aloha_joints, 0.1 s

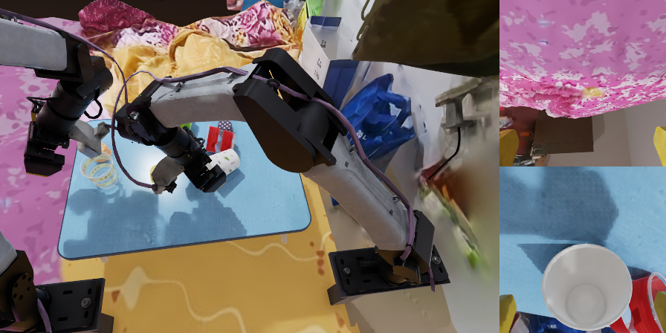R joints 57 144 112 -69 18 -63, 277 23 67, 16 -32 -93, 85 52 -3, 94. L joints -13 115 72 -68 -40 61, 299 351 147, -12 68 -72, -99 -16 1, 94. Camera -101 -4 662, 52 -11 -84, -12 -99 6
[-0.229, 2.003, 1.260, -1.182, -0.697, 1.057, 0.99, 0.998, 2.521, 1.963, -1.205, 0.317, -1.094, 1.00]

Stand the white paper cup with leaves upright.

[-0.229, 2.003, 1.260, -1.182, -0.697, 1.057, 1.00, 0.987, 2.536, 1.923, -1.137, 0.317, -1.094, 1.00]
